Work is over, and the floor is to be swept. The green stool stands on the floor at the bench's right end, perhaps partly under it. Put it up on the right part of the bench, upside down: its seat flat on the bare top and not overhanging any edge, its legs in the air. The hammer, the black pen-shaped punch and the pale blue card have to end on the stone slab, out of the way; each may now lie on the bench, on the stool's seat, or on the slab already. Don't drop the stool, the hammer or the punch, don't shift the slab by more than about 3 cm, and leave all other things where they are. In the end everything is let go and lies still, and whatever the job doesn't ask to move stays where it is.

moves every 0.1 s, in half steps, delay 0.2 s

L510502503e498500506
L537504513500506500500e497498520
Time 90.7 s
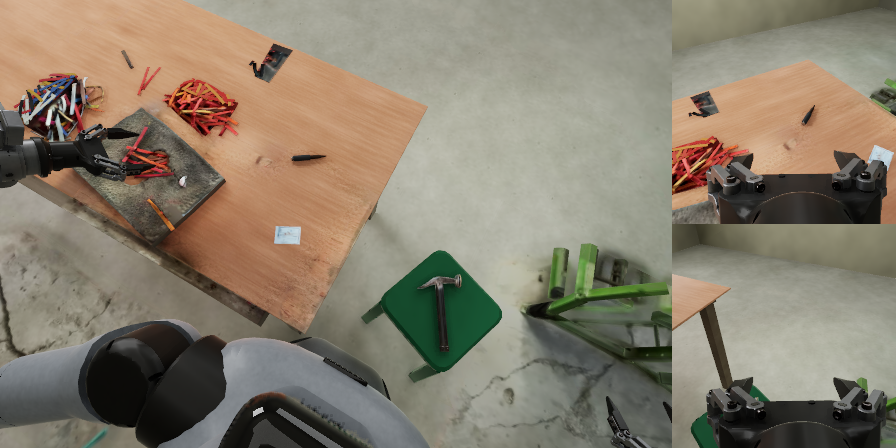C569 R623675242508554584600498491090e556651119 L403679360568559544554500416090e362651240

L578508523500516498500e495496542
L616510530502524498500e492492565
L648516528500528500500e494486581
L676520520500532500500e497480594
L693524505498536502500e501472606
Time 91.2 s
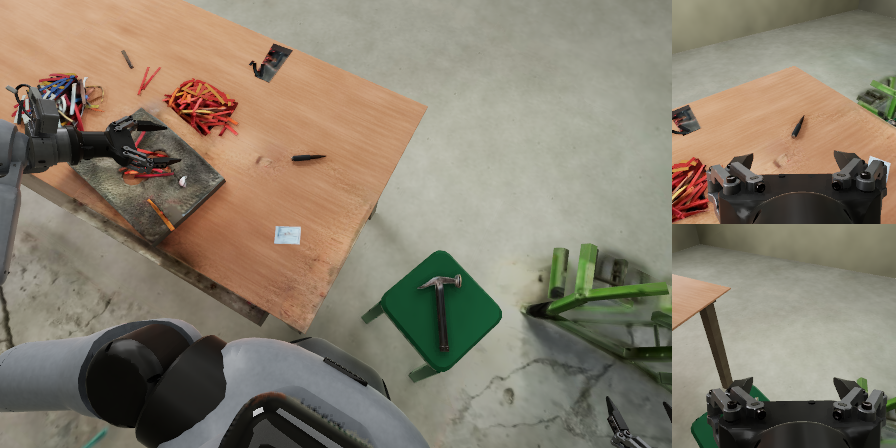C569 R623675242508554584600498491090e556651119 L420681366573558537545500411090e361649250

L702530486496538504500e508460616
L700536464497538508500e516448621
L688548441495538512500e526436620
L667556422493536517500e536426618
L636568410493532521500e546414609
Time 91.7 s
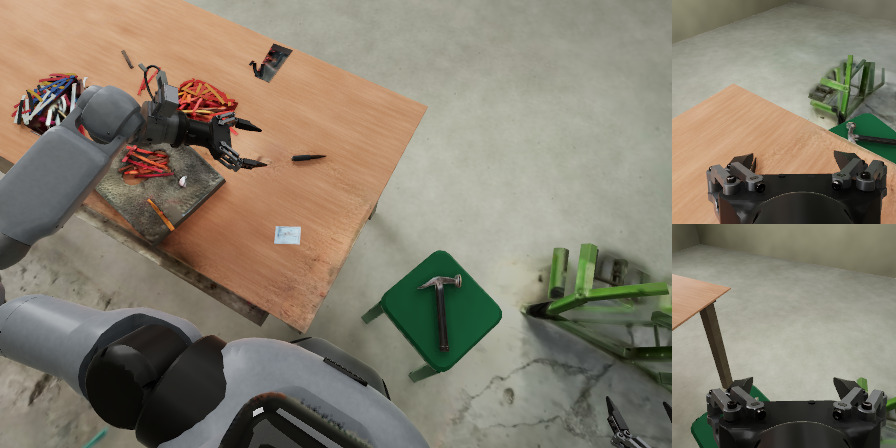C569 R623675242508554584600498491090e556651119 L468688364578561512516499401090e364639278

L600578405494528524500e555404598
L561588402494524530500e562398588
L518588413497518536500e567388572
L485582425499512536500e572388555
L452578443503508538500e573392539
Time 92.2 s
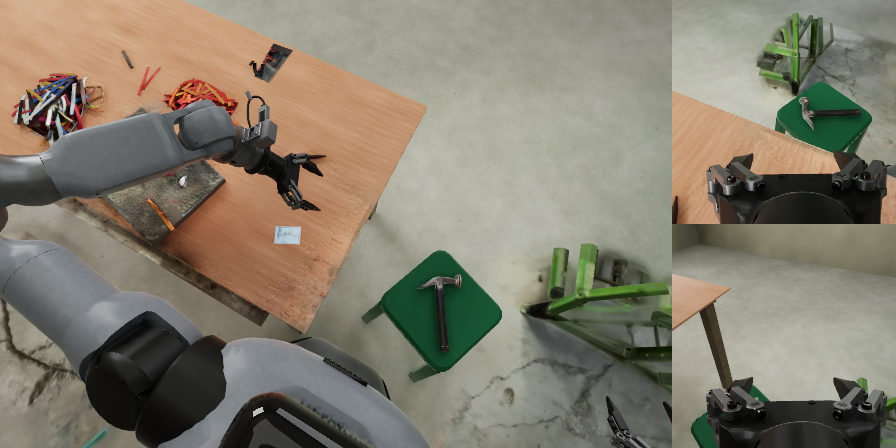C569 R623675242508554584600498491090e556651119 L494706344564577492494495400090e377616303

L429568459505504538500e572398525
L416554474504498536500e569406515
L409540486506496534500e562416504
L412526496508496530500e554428498
L424514499508494524500e546442493
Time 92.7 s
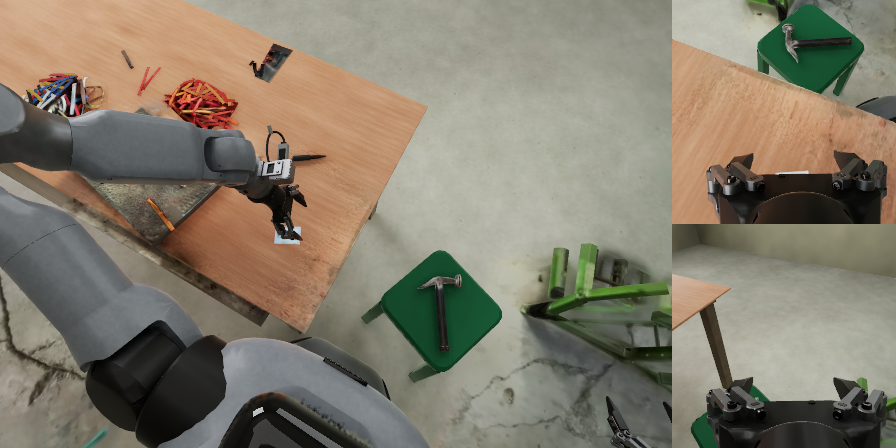C569 R623675242508554584600498491090e556651119 L480723334536593493493496400090e394590312

L440508500505494518500e534458494
L464504501503498510500e520476495
L486500499e508490497
hold
hold
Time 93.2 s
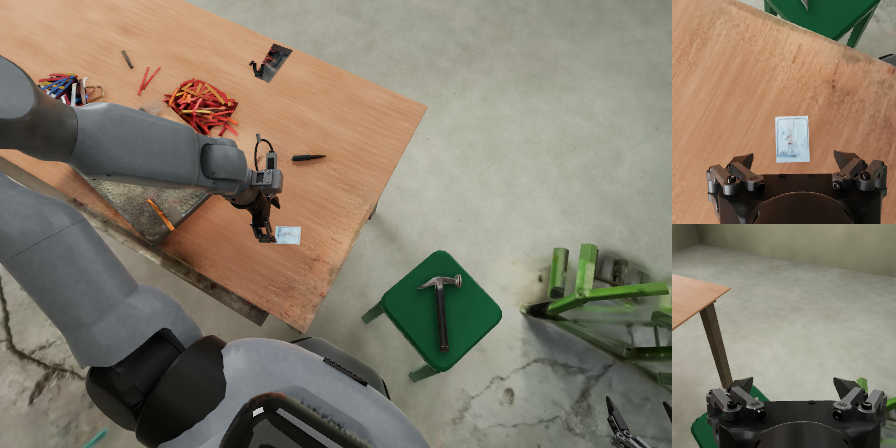C569 R623675242508554584600498491090e556651119 L465726334521598499497500400090e404579311

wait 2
L510526499500500500495
L518554501500502500495
L516560497500502500490
L512552499500500500490
L508540499498500500490
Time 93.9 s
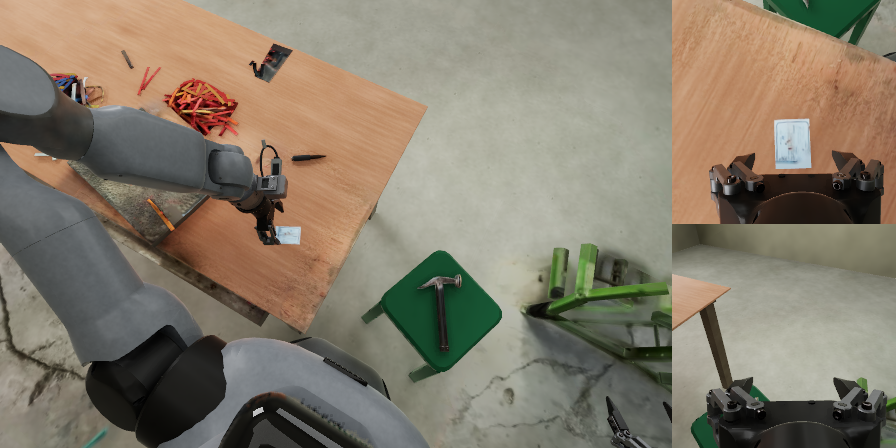C569 R623675242508554584600498491090e556651119 L467732334521598500496500400085e406583315

L506532502498500500493
L504524504
L504520502
L502514502
L502510502
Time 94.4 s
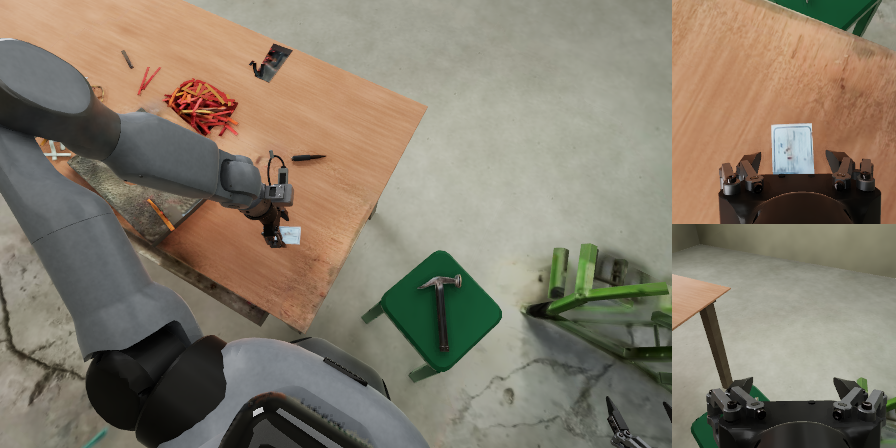C569 R623675242508554584600498491090e556651119 L469741334521598499496500400073e409589321

L500506502502500500495
L500504502502500500495
L500502498500500500490
L500502496498500500490
L500502498498500500490
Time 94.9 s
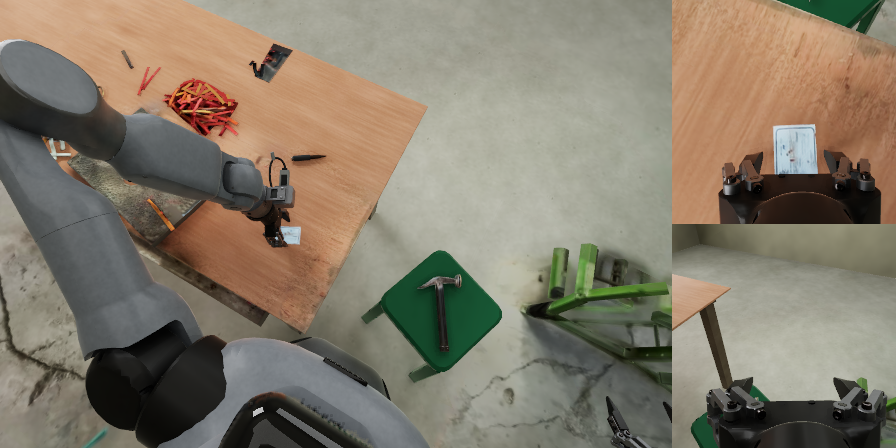C569 R623675242508554584600498491090e556651119 L470742335521598500496501400068e410591322

L500502498500500500490
L500502500500498500490
L498502502500498500490
L498500500500500500490
L498500502500500500490
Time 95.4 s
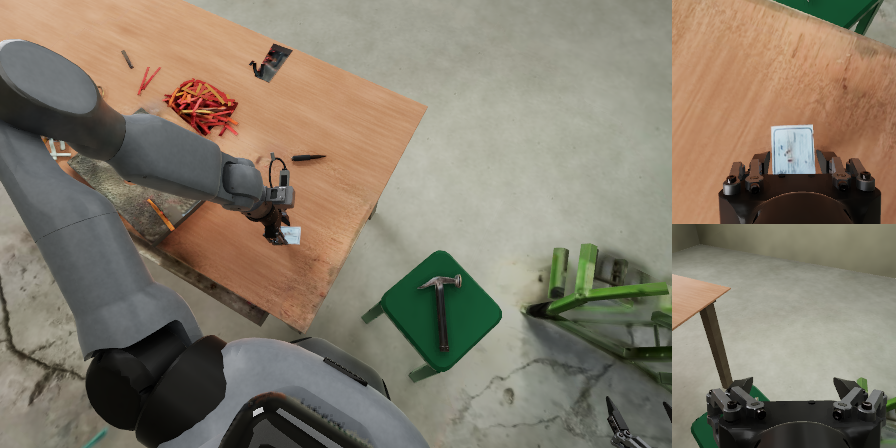C569 R623675242508554584600498491090e556651119 L470742334521598500496500400051e410590322

L498500502500500502490
L498500500500500500495
L500500502500500500495
L498474500500498500495
L500446500500500500505
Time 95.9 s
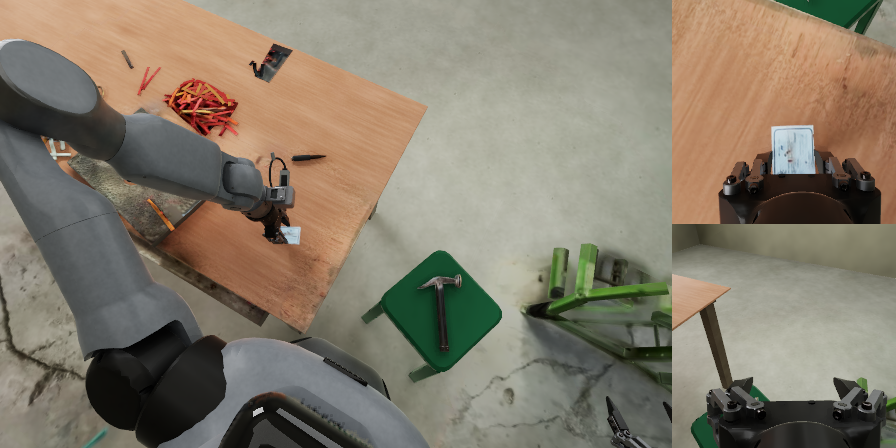C569 R623675242508554584600498491090e556651119 L469742334521598500496500400047e409589321

L502420500
L500410502
L502444504
L500482502
L496502496
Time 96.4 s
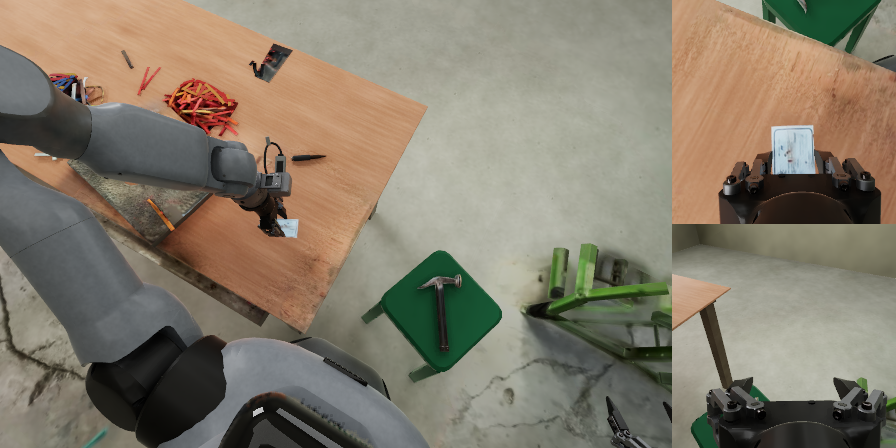C569 R623675242508554584600498491090e556651119 L470727334521598500496501400047e406580314

L498500498
L500500498
hold
L493502509500498500500e498500500
L474506536500494496500e494502496
L443508574502490494500e485502491
L401512605504488494500e477504488
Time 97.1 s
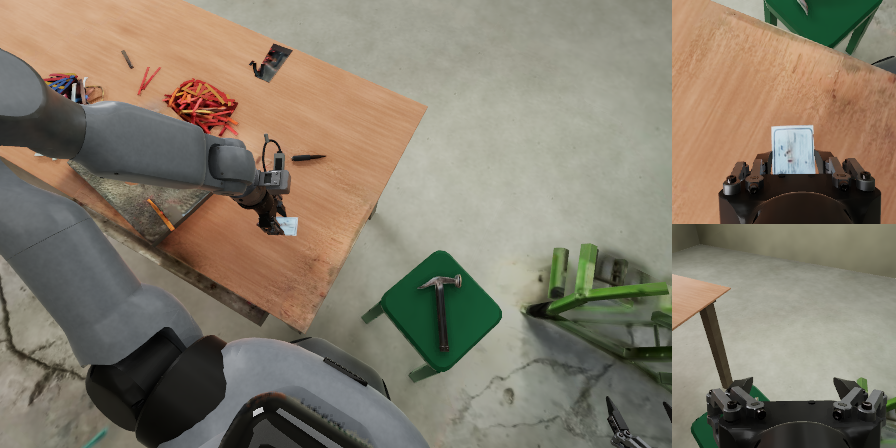C569 R623675242508554584600498491090e556651119 L469726335522598499496500400047e405579312

L362510614506488494500e473506484
L321508609506490498500e469506482
L294504587504494504500e469508482
L278498560503498508500e471510482
L282492531499502510500e473510484
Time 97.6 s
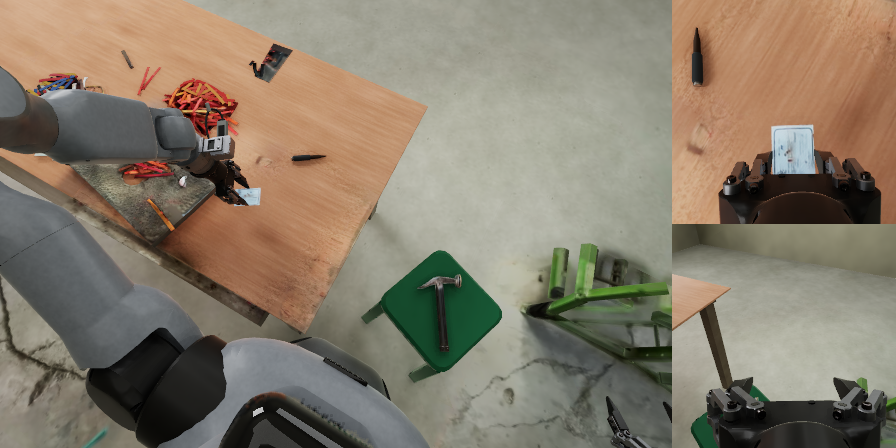C569 R623675242508554584600498491090e556651119 L439728357528596503502502400047e399580309

L300488508497502510500e477510486
L343486497497502510500e483506489
L399490493499502508500e489504493
L460496499e496502496
L490500501
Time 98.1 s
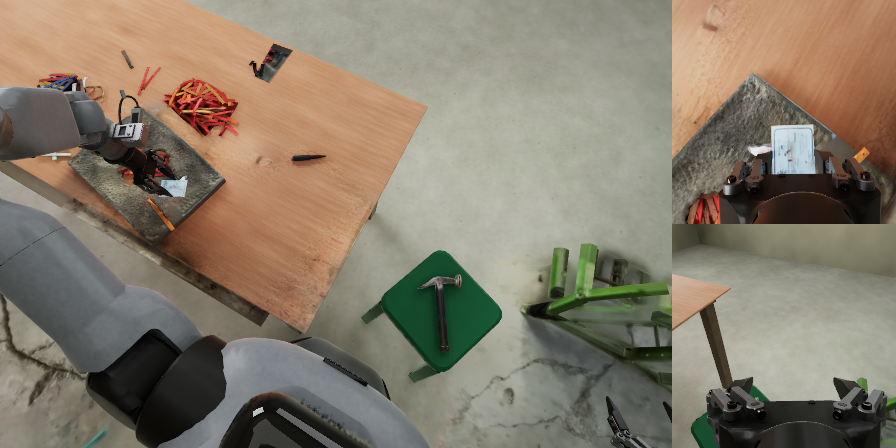C569 R623675242508554584600498491090e556651119 L394726361521598500499500400047e393582306

hold
hold
hold
hold
hold
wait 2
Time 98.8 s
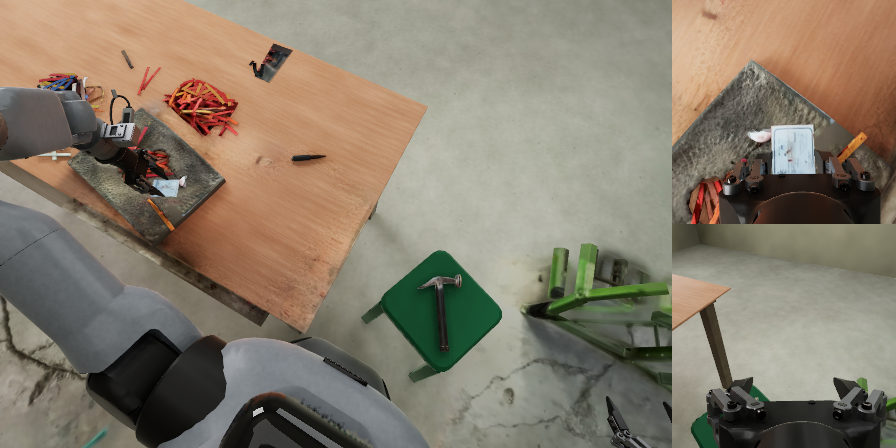C569 R623675242508554584600498491090e556651119 L391726361521598500499500400047e393583305

L498518500
L498538500
L498542498
L498534500
L498526502
L498524500
L498512500498498500516
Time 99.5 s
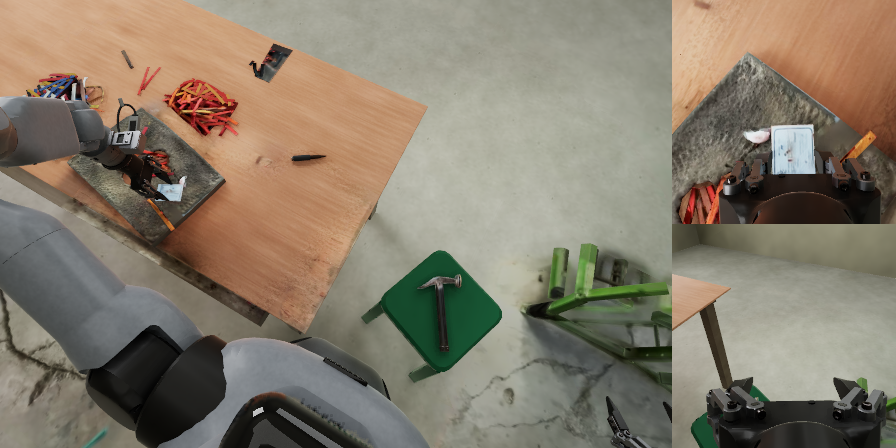C569 R623675242508554584600498491090e556651119 L391733361521598500498500400047e391588307

L498504500498498500516
L498500502500500500512
hold
hold
hold
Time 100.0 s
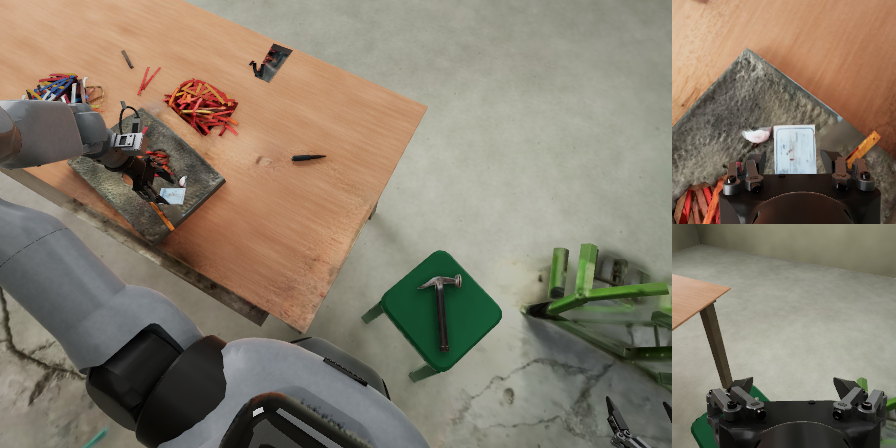C569 R623675242508554584600498491090e556651119 L391735361521598499499500400062e390589308

hold
L496472500
L492444501
L492420505502500500495
L494414498500500500495
L496448498500500500490
L500484500500500500490
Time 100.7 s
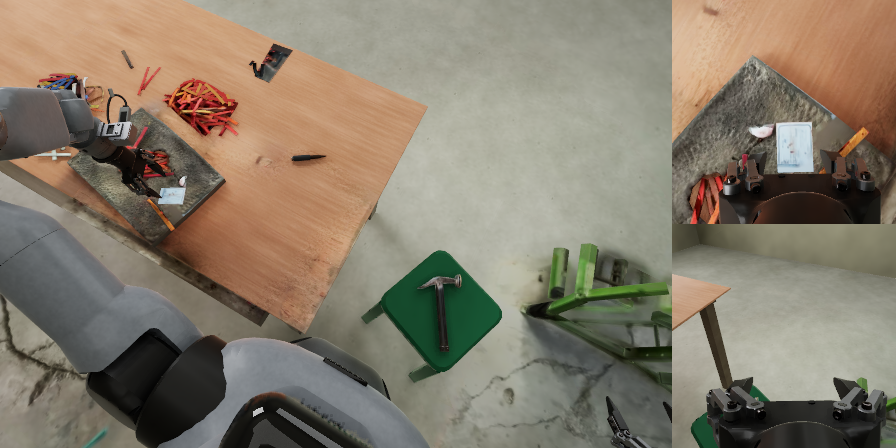C569 R623675242508554584600498491090e556651119 L389724361521598499499500400060e392583305

L504502494500500500490
L504500496500500500493
hold
hold
hold
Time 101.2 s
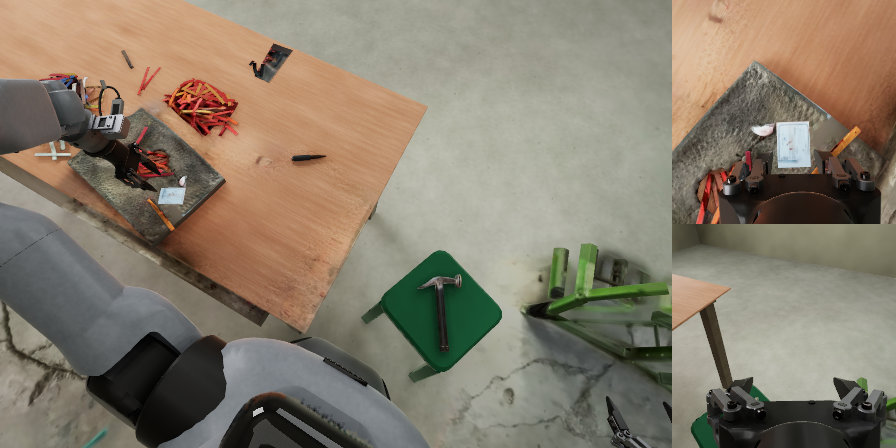C569 R623675242508554584600498491090e556651119 L388720361521598500498500400046e394579304

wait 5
L501494514500498502500e506498504
L507478548505496508500e525490514
L523460595511494517500e552480530
L551446629514492523500e579478545
L596446646513494521500e602484557
